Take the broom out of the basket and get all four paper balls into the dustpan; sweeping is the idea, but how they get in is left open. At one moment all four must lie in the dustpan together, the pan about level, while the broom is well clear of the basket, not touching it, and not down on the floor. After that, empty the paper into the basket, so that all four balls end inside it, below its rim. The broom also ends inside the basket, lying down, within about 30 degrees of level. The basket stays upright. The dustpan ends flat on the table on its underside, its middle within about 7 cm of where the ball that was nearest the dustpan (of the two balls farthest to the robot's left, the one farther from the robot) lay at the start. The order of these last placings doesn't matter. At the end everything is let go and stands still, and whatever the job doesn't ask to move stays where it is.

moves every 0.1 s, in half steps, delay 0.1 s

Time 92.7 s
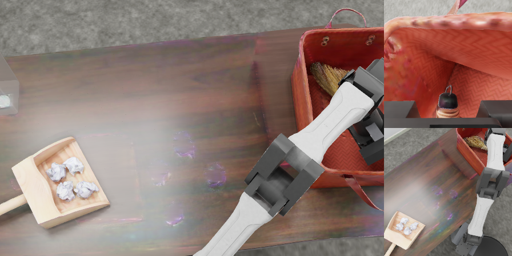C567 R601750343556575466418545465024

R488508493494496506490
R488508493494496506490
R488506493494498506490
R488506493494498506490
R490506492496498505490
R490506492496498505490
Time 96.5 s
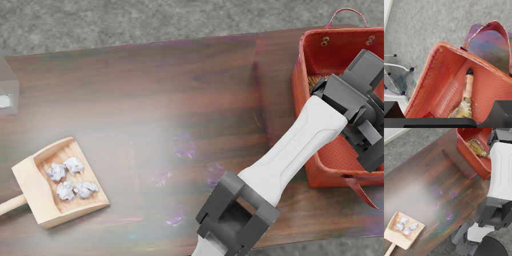C567 R585714340570572498436561453044

R469442515512470485500
R481460510507480488500
R484472505503486493500
R486476500501490494500
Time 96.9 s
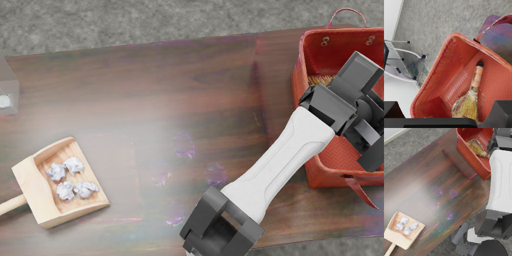C567 R581708343573568512445567450044

R488476496501492494500
R488476493500494493500
R488476493500494493500
R491476494499496496500
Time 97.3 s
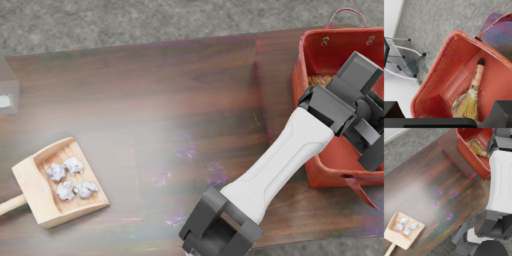C567 R581708343573567513446568450044

R495480496
R499490498
hold
hold
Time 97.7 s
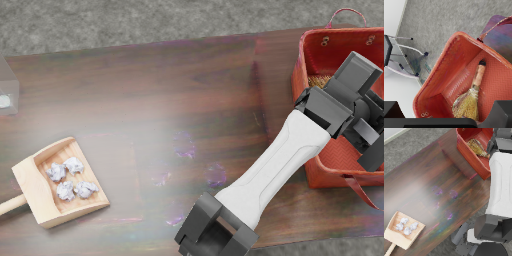C567 R580705343574566514448569449044

hold
hold
hold
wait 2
R498504497
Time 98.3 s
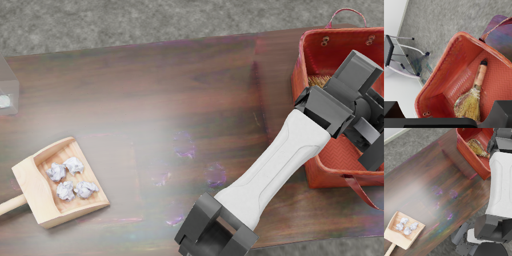C567 R580704343574565515449569449044

R498508497
R498508497
R499506498
R499506498
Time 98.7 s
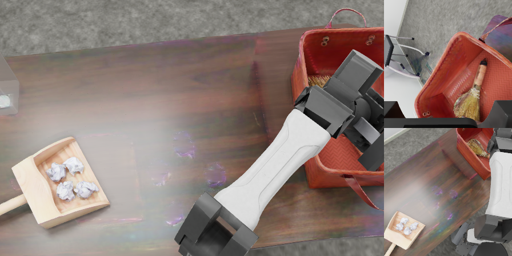C567 R580704343574566515449569449044

R499506498
R502504499
R502504499
R498504501499498498500
R486508512496494498500
R470512527492484498500
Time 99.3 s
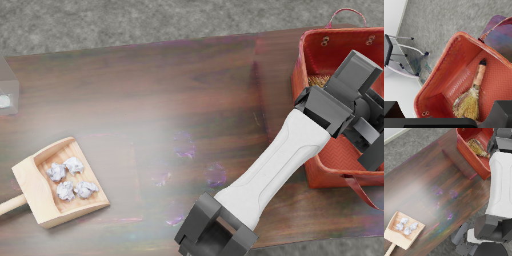C567 R579704343574566515449569449044

R449520543485474495500
R428528554477464494500
R411536561470454491500
R394542565465446487500
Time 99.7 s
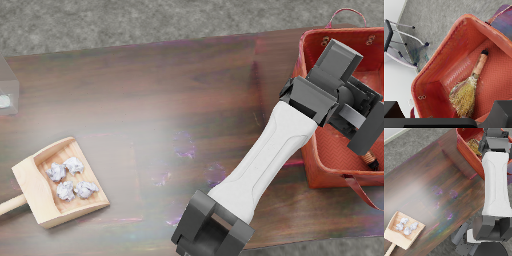C567 R570706351572566522458566438044

R378548566462438482500
R364548566459432477500
R350544563459424470500
R336538557460418464500
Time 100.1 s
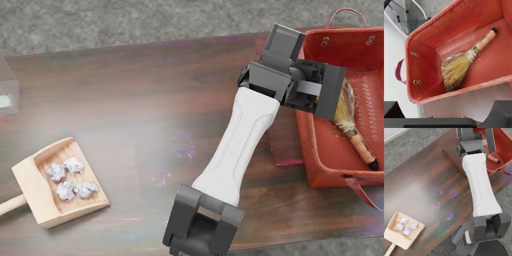C567 R546713363565568533487553416044

R329540545459412460500
R320536532462408456500
R316530518463404450500
R312528501467402445500
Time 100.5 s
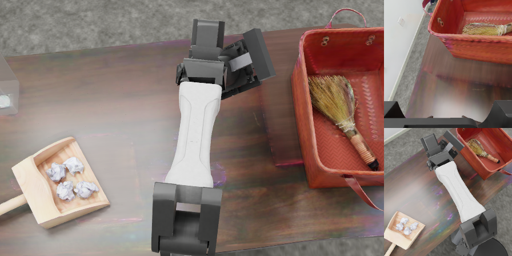C567 R513722370555568548538531413044

R312526487469398442500
R314526469472396439500
R323522456477396436500
R330520442481396434500
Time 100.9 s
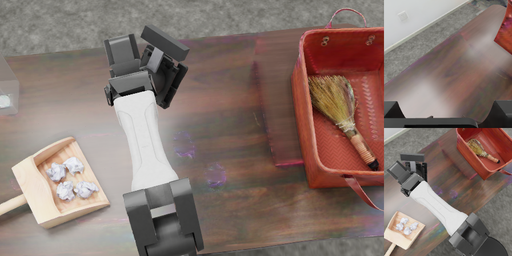C567 R473729365536567564589496454044

R337516430487396432500
R348512421491396432500
R358510411497396430500
R371506405503398431500
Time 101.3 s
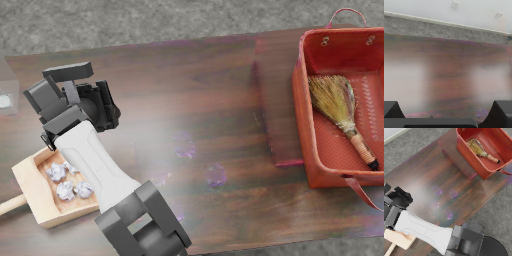C567 R447733352518566573594468506044

R383504402507402433500
R395500399512406437500
R407496398517410441500
R419496398520414444500
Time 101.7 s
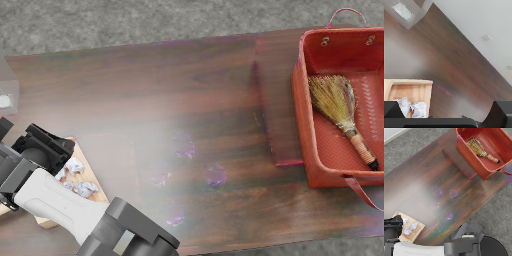C567 R425735333497565576562441552044

R428494401523420447500
R437492407524426453500
R447492413525432457500
R457492420526438464500
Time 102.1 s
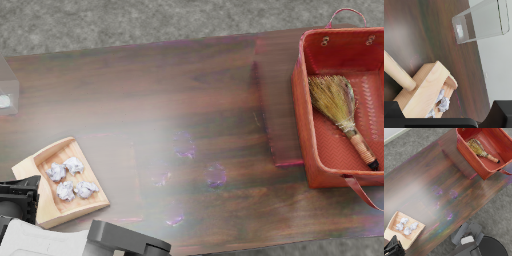C567 R410736311477563574510425566044

R467490428525446469500
R473490441522454476500
R480488455520464482500
R487488470517474486500
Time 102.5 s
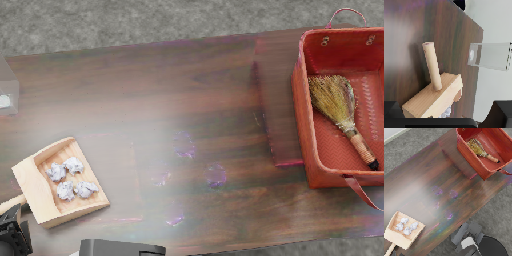C567 R405736300467561572482421559044

R493490486514484493500
R498492497511492498500
R501494504507498500500
R503496505507500503500
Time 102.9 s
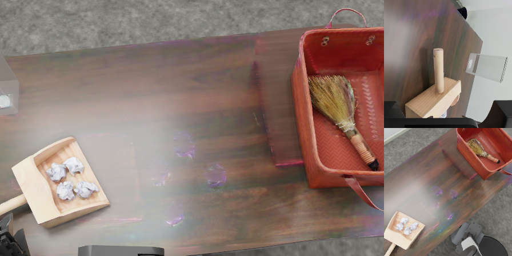C567 R404736296463560571472420553044

R503496505505500504500
R503496505
R503498505
R501496504
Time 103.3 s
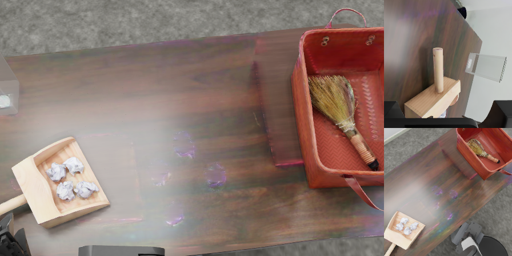C567 R404736296463559572472420552044

R498496504
R497496502
hold
hold
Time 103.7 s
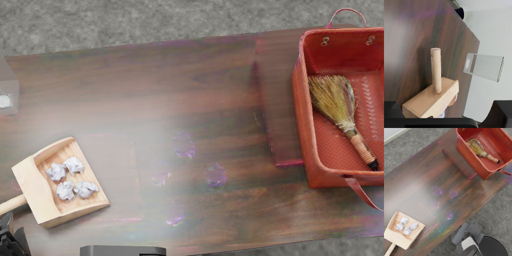C567 R403735297462558572473418551044

hold
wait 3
R495524518499500498505
R486548533499500498505
R483554535
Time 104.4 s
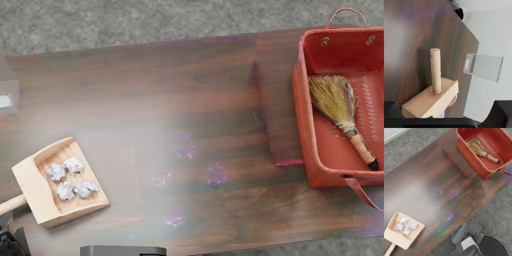C567 R403735297461557572474418551046

R475572545
R469580544
R465582542496496498500
R469570532496494498500
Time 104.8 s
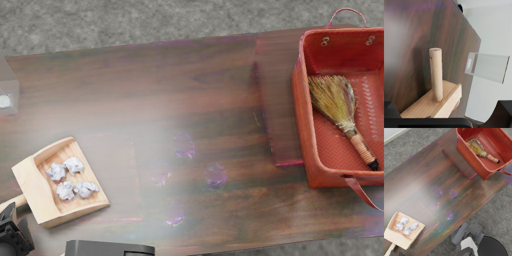C567 R402743304463556574474417550048

R469556530496494501500
R470546527494494502500
R473544528494496499500
R478544524494496499500
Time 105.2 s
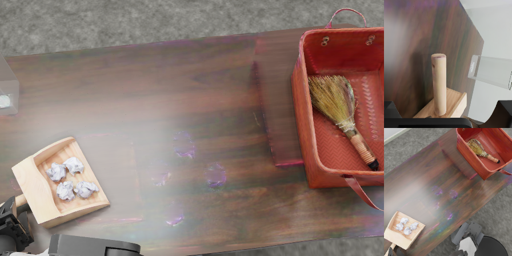C567 R399748309463556574475417550048

R477540520493496497500
R478530514494496499500
R479530516494496499500
R478528517494496499500
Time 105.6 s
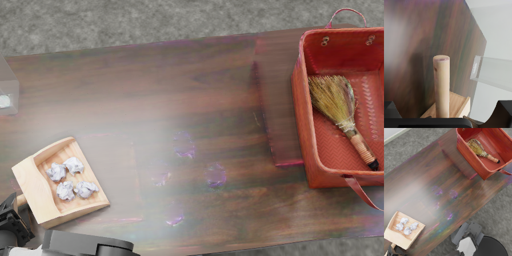C567 R398751311463556574474417550048

R476530518494498499500
R478530517494498499500
R477524513494496502500
R478518510494496502500
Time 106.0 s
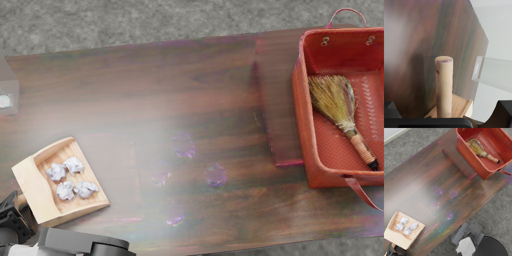C567 R398753313463557574473418550048

R478516507494498502500
R481516508
R481516508
R483518507
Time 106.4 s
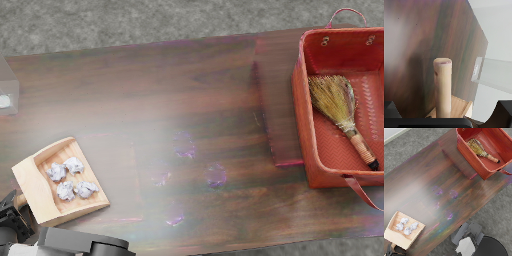C567 R396753313462557573473418550048

R486516504
R494512502
R497506499
hold
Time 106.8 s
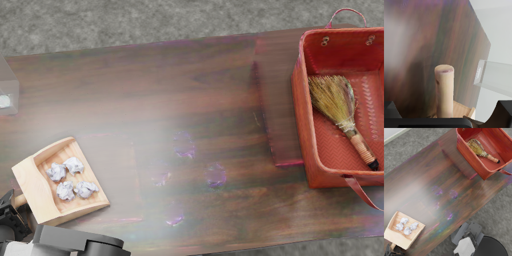C567 R395755314462558572473419551048

hold
hold
R501500502500500500460
R503500501500500500460
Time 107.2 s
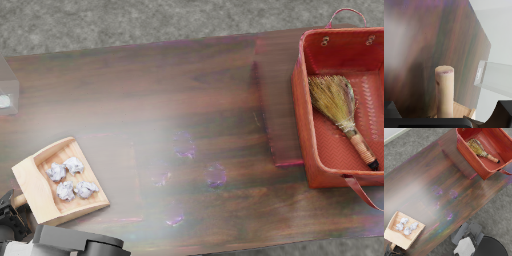C567 R395755314462558572473419552035

R500502500500500500466
R503498501503500501481
R503496501503502501481
R503496501503502501481
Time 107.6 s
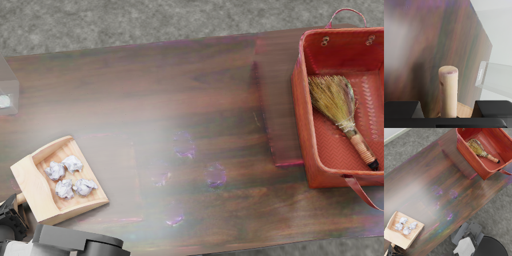C567 R395756314462559571472419552020

R504490502503502498490
R506484501
R512466504507502493490
R520450508510502489490
R541430516512506485490
R561410524513510484490
R578400535514512488490
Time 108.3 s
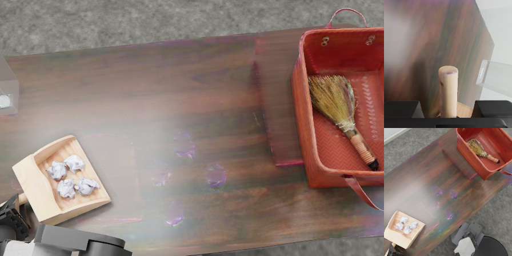C567 R397753314465561571469421553020

R592406542515516490490
R597426539513516487490
R607448535511516483490
R607458532508514483490
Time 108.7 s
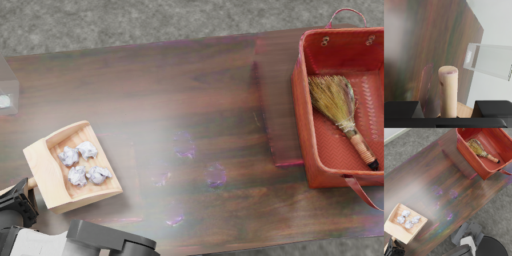C567 R406743320469558575474419552020

R610456533509514485490
R584460526508510487490
R580458524508510490490
R583460524507510488490
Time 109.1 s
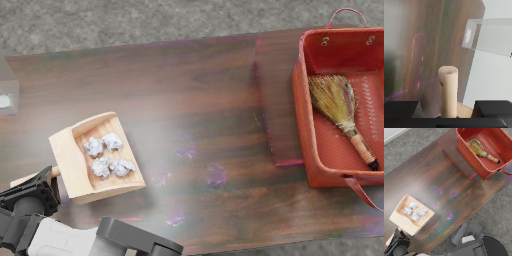C567 R419739325476559578476419554020

R598458529505512489490
R581466521505508489490
R579468518502506489490
R578472516502506489490
